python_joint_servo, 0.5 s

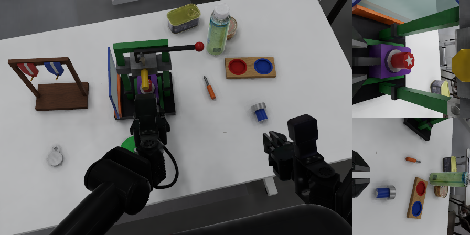R joints 17 -54 24 -123 -56 21 -33, 375 -235 117, 75 13 -64, 18 -98 1, 11. L joints -23 16 -56 -76 49 12 42, 521 43 50, 82 -5 -57, -6 -100 0, 39. Camera 136 32 900, 39 -6 -92, -16 -99 0
right.servo_j([0.303, -0.948, 0.416, -2.148, -0.975, 0.364, -0.578])
right.gripper.move(0.011)
left.servo_j([-0.406, 0.274, -0.985, -1.327, 0.862, 0.208, 0.741])
left.gripper.move(0.039)

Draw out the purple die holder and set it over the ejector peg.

right.gripper.move(0.010)
left.servo_j([-0.443, 0.279, -1.037, -1.297, 0.910, 0.171, 0.752])
left.gripper.move(0.000)
